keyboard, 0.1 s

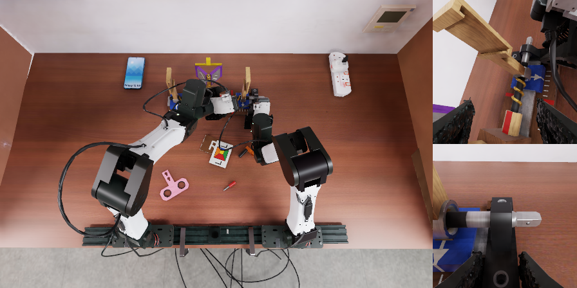R 157 865 438, 1 39 92, 100 -2 0, 27. L 34 749 416, 66 49 57, 24 58 -78, 51. Camera 903, 0 95 31, 100 0 0

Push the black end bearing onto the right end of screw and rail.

R> z14
